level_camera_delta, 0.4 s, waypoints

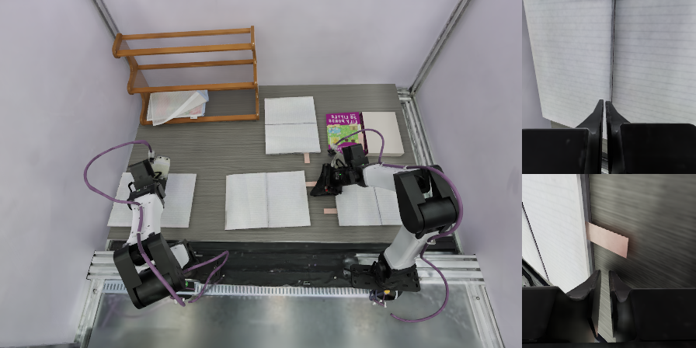R 150 933 424, -67 71 22, 73 68 4, 8. L -413 881 394, -35 79 51, 91 41 0, 0. Camera 949, -4 88 47, 100 5 0

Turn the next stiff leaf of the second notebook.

R493517498496500500499 L500500500500500500500
